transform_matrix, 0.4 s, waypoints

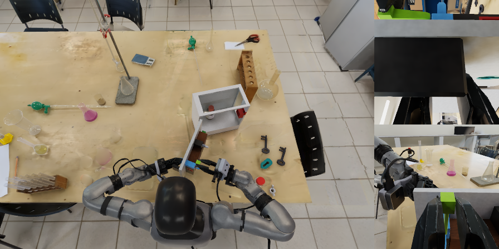R 191 -65 276, 37 93 -2, 93 -37 1, 14. L 219 14 210, 32 -95 0, 0 0 -100, 22. Camera -12 -25 1024, 44 1 -90, 0 -100 -1
right matrix: 0.000 0.930 0.368 0.191 0.017 -0.368 0.930 -0.065 1.000 0.006 -0.016 0.276; gripper: 0.014
left matrix: -0.947 0.000 0.322 0.219 -0.322 0.000 -0.947 0.014 0.000 -1.000 0.000 0.210; gripper: 0.022

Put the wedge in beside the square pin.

right matrix: -0.006 0.931 0.365 0.190 0.010 -0.365 0.931 -0.064 1.000 0.009 -0.007 0.275; gripper: 0.000
left matrix: -0.947 0.002 0.322 0.219 -0.322 0.000 -0.947 0.014 -0.002 -1.000 0.001 0.210; gripper: 0.010
